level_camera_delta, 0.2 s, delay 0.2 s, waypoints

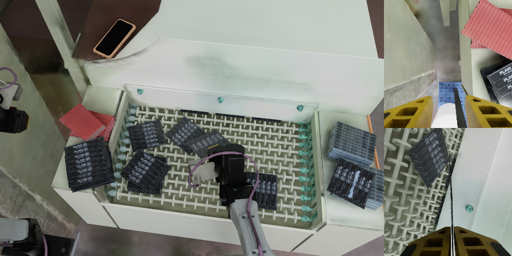R 67 930 475, -27 54 80, -25 -84 48, 2. L -491 795 501, 6 90 44, 99 1 -15, 29. Camera 1213, 0 86 52, 100 0 0

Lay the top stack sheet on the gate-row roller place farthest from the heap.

R625507565514557503498 L501499500500500500501
